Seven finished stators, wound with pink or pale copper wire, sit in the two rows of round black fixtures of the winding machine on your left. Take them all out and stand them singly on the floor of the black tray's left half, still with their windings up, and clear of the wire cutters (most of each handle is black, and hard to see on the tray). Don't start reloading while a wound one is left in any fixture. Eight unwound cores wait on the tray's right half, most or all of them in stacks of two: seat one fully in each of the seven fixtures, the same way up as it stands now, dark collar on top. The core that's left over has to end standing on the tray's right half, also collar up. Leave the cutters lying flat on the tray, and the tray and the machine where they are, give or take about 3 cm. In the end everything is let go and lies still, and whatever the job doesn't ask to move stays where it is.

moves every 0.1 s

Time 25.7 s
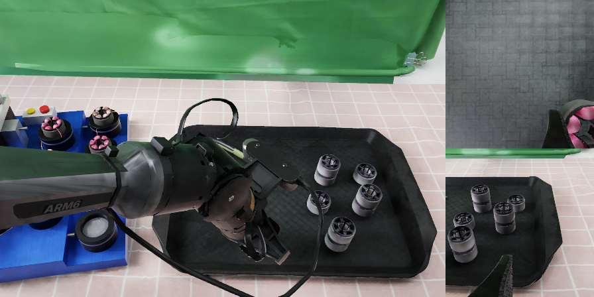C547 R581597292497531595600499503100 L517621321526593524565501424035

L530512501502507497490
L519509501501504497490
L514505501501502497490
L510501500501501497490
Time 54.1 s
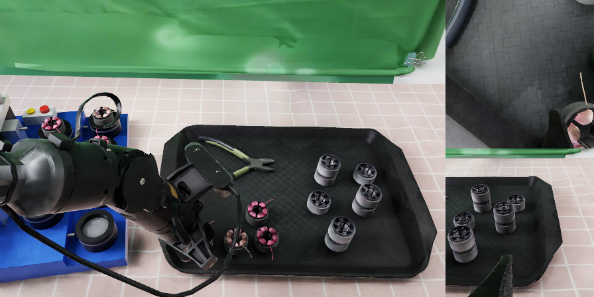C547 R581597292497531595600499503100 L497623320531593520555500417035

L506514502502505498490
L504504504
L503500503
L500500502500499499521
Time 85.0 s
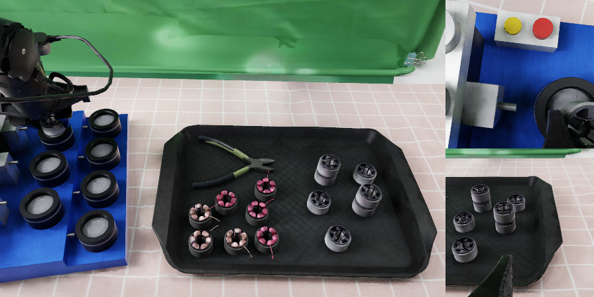C547 R581597292497531595600499503100 L432606364489591540597502524035

L498498506
L498496505
L499495505
L498495504
L499496504
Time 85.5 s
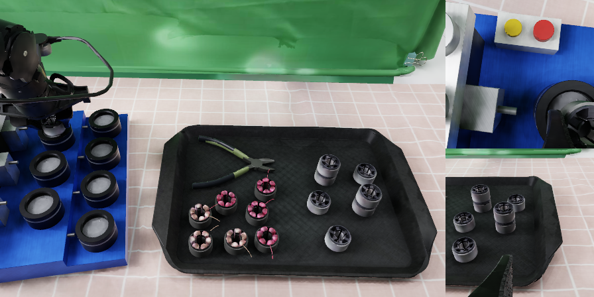C547 R581597292497531595600499503100 L431607364488591540597502524035

L499496503
L500497503
L500498502
hold
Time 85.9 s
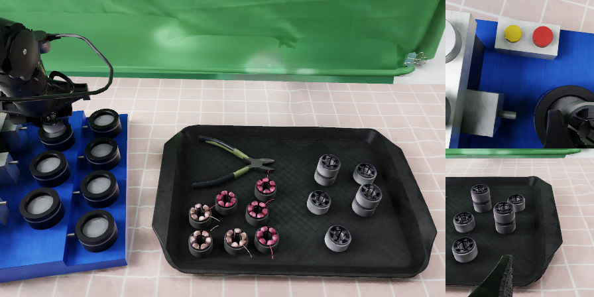C547 R581597292497531595600499503100 L431606365488590541597502524035

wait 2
L498503500
L497506499499500500490
L497509499498500500490
L499512498497500500490
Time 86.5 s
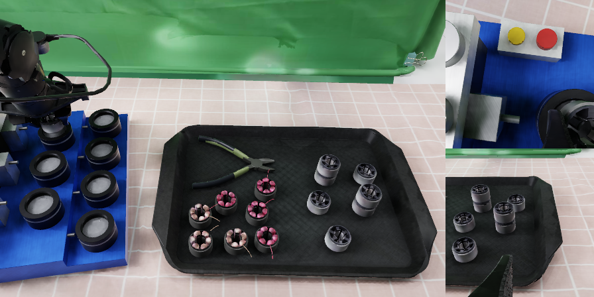C547 R581597292497531595600499503100 L430607366488590541597502525035

L500513497496501500490
L501513497497501500490
L500508498
L500504499
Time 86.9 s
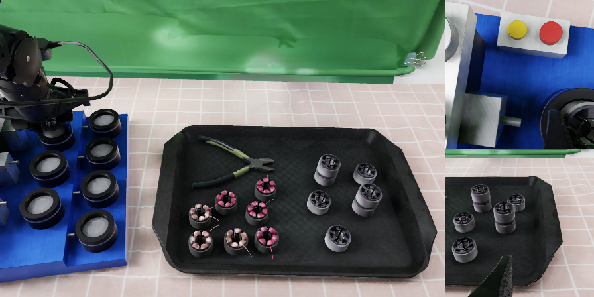C547 R581597292497531595600499503100 L430609366488591539597502525035

L500503499
L500503498
L501502498
L501502499
L501502499
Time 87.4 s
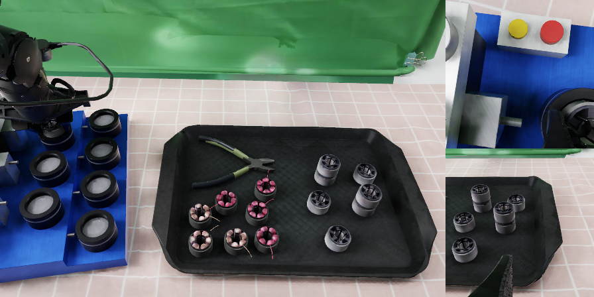C547 R581597292497531595600499503100 L430610366488591539597502525035

L500501499
L500501499
hold
hold
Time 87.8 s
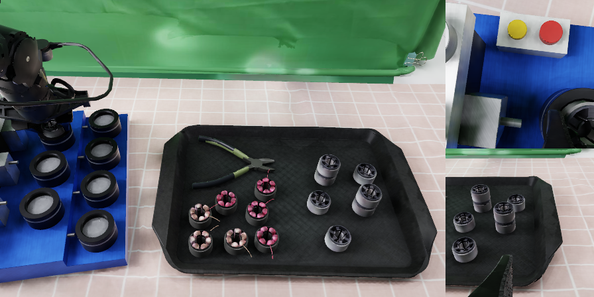C547 R581597292497531595600499503100 L430610366488591539597503524035

hold
hold
L500501499500500500514
L500501499500500500513
L500492499500500499509
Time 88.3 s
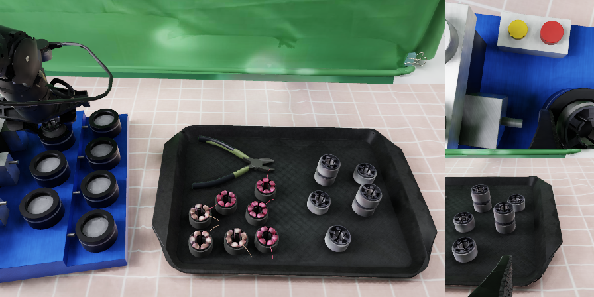C547 R581597292497531595600499503100 L430610366488591539597502524046

L501484499
L515473494500506499500
L529464488500512499500
L552469479501518499500
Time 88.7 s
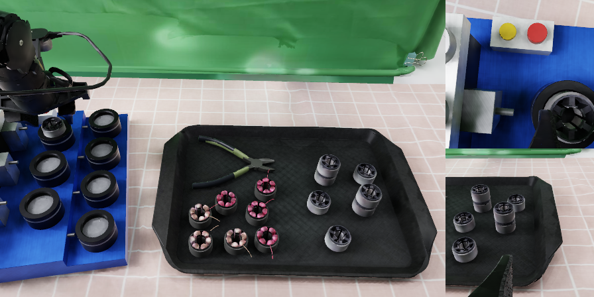C547 R581597292497531595600499503100 L432605365490592539598502520046

L573480473501523500500
L584493468500525500500
L586502465500526500500
L585505466501525500500
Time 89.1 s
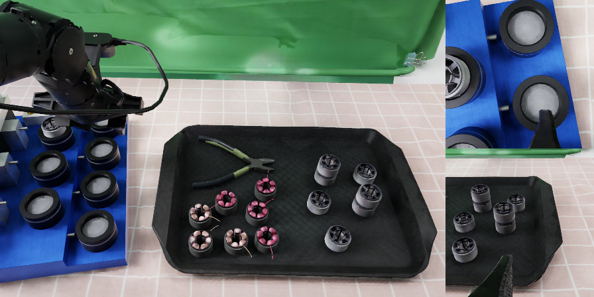C547 R581597292497531595600499503100 L460601355502592540600502491046

L585504467502525499500
L585504467502525499500
L584504467501525499500
L583507467501526499500
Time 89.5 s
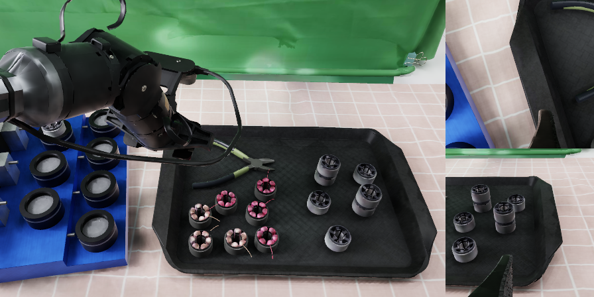C547 R581597292497531595600499503100 L488603345514591538593501463046

L584510467501526500500
L585511468501526499500
L585511468501525499500
L585512468501525499500
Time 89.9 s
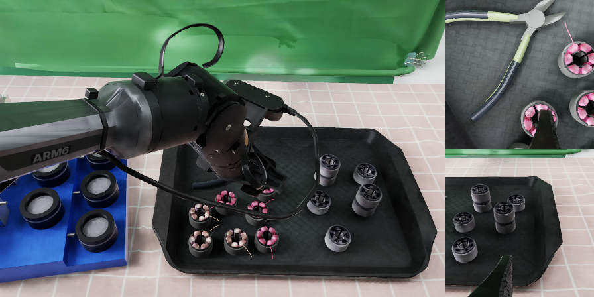C547 R581597292497531595600499503100 L515607336524591533579501439046

L584512468501525499500
L577512469501523499500
L569511471500521499500
L553514475500517500500
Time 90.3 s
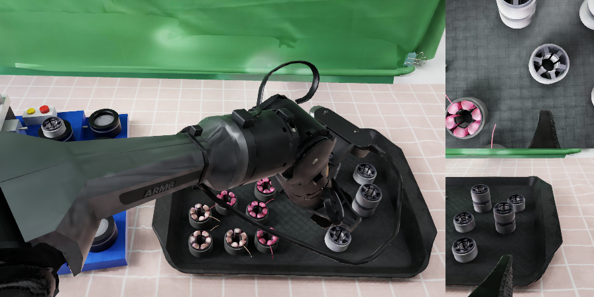C547 R581597292497531595600499503100 L540612328533590527561501421046

L541517479499515501500
L524517485499509501500
L513516490499505501500
L505509493
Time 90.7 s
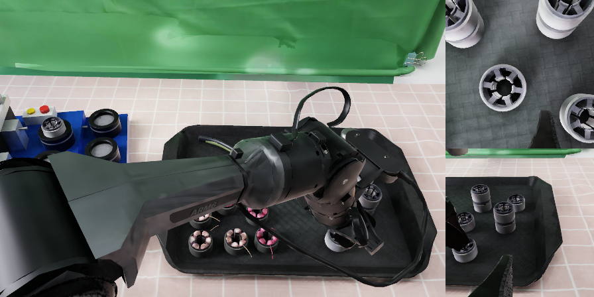C547 R581597292497531595600499503100 L548618324534591523553501415046

L505503495
L505499495
L505498495
L505499495
L505499495
L504499496
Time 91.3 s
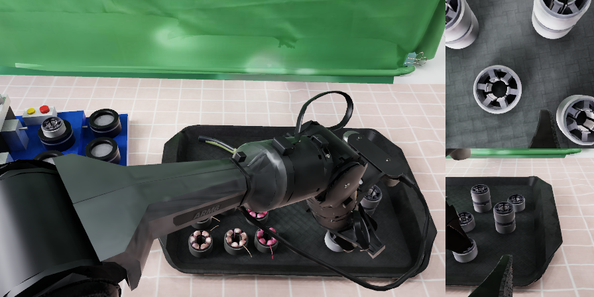C547 R581597292497531595600499503100 L548618324535591522553501415046

L502499497
hold
hold
hold
L500506499
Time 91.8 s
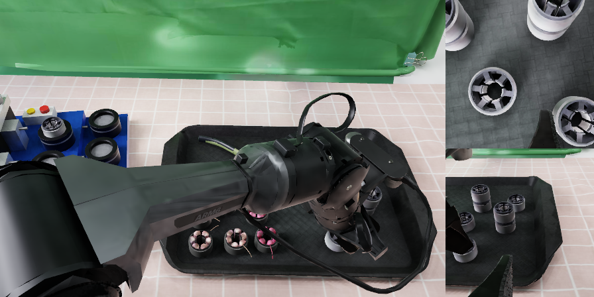C547 R581597292497531595600499503100 L549618323535591522552501415046

L502512499
L502517499
L502521499
L500519499
